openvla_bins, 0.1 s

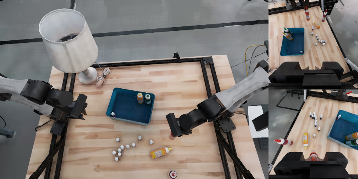R 203 207 850, -54 52 66, -26 -85 46, 19. L -243 128 834, 62 49 62, -27 87 -42, 22. Camera 1001, -9 -45 -89

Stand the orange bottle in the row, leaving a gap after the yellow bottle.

113 112 126 130 132 132 0 128 128 128 128 128 128 77
